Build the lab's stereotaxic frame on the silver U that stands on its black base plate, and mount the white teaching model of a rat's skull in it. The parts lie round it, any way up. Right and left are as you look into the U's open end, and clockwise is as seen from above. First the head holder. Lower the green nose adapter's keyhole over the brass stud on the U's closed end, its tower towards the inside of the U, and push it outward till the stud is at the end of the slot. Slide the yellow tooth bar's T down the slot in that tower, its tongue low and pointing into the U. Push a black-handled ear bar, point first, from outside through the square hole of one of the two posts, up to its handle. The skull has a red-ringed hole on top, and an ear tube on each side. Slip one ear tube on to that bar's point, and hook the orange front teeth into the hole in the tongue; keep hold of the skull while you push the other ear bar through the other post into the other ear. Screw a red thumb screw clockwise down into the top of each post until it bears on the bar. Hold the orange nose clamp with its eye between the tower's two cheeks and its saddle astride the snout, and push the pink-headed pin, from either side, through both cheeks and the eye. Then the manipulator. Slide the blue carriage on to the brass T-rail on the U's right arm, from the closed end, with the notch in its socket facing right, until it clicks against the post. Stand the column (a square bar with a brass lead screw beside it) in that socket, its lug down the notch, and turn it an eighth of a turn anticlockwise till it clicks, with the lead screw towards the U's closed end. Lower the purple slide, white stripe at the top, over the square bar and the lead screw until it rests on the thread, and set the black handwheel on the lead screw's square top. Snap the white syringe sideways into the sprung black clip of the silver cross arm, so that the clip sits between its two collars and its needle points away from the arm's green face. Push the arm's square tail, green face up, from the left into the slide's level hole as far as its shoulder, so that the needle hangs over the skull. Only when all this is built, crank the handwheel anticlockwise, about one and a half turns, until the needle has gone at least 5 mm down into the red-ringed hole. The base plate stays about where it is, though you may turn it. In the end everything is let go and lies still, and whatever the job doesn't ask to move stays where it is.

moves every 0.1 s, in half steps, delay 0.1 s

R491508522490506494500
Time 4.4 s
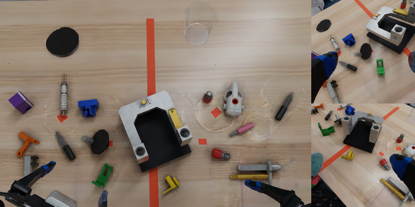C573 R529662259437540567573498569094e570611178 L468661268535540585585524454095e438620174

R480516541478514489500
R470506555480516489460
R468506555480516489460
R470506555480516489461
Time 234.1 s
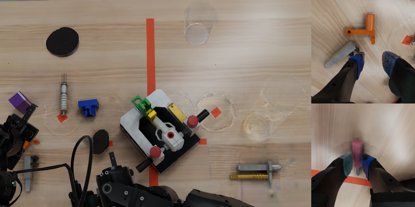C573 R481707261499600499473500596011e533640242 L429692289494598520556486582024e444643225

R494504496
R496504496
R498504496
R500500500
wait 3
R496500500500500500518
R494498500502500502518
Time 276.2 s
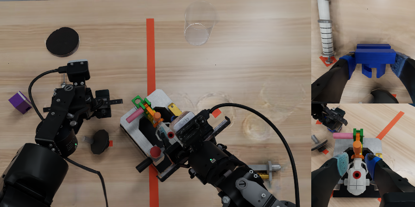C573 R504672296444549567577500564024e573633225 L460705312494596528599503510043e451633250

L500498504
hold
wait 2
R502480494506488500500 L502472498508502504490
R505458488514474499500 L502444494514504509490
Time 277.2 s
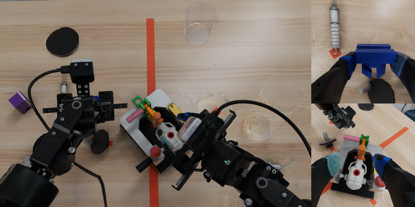C573 R505664293431544557560492579046e580626226 L462694311488588545599511506043e443636242

R509470488520468497500 L507472476529514517490e493524442
R509474488518470497500 L509470474529514517490e499524438
R509476488518470495500 L511474470527512513490
R509478488518470495500 L513470473527514513490
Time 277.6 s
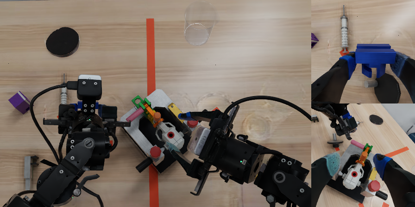C573 R505657289420538546540479589047e584621227 L463688307482574565597523501044e440640231

R509478488518470497500 L505468474529514517490
R509480488516470497500 L507468474529516517490e503512438
R509482488516470495500 L509470472527516517490e509512432
R509482488516468495500 L507474468525512513490
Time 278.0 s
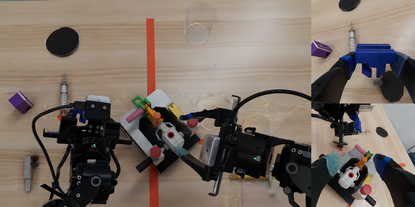C573 R506652286412536532520466592047e586617228 L464681303481555581593537497044e438641222

R509482486516468497500 L511468470527516513490
R511482488518470497500 L507464472529516515490
R511484488516470495500 L505468472527516517490e503498442
R511484488516470495500 L507468472527516515490e509498438
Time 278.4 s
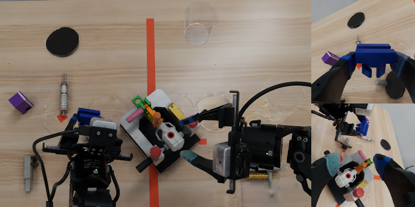C573 R507648282408535515497455589047e587615231 L466673299486535593588547496044e437641213

R509484488516470497500 L503470468525514513490
R511486486516470497500e503478524 L507468470527516515490
R509484486516470497500e503476526 L505464472529518517490e498488458
R511486488516470495500 L505468472527518517490e504490454
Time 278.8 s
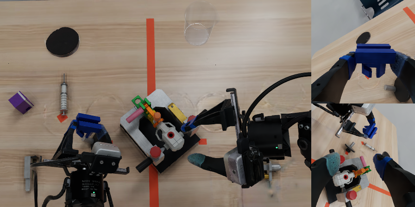C573 R508645278407537498477445580047e587612234 L468665294495513599582557497044e436639204

R509484488516470497500 L499472470525514515490
R509484488516468497500 L505468470525516515490
R505484486516468497500 L505468472527518517490
R503484488518468499500 L505468472527520517490e503488470
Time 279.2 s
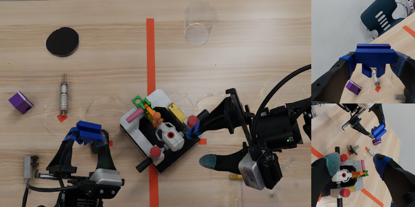C573 R511643275411542483458437566047e587609238 L470658289507493600575566500044e435637198

R503484486518468499500 L501470472525518517490e505490470
R503484486516468499500e495484526 L501472472525516517490
R501484486516466499500e493484526 L505470472525518517490
R503488486516466497500 L505470474525518517490
